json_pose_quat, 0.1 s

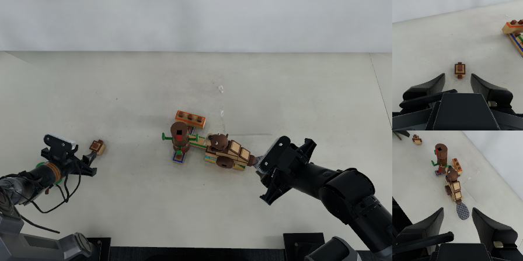R 203 -168 225, 48 30 -82, 74 -64 20, 60. L 285 343 65, 66 -24 -71, -36 -93 -2, 55. Camera 2 2 849, 42 1 -91, 1 -100 0
{"right": {"position": [0.203, -0.168, 0.225], "rotation": [0.030, -0.855, -0.423, -0.298], "gripper": 0.060}, "left": {"position": [0.285, 0.343, 0.065], "rotation": [0.059, 0.909, -0.173, 0.375], "gripper": 0.055}}

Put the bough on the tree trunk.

{"right": {"position": [0.204, -0.167, 0.230], "rotation": [0.033, -0.854, -0.417, -0.310]}, "left": {"position": [0.286, 0.338, 0.057], "rotation": [0.068, 0.908, -0.170, 0.376]}}
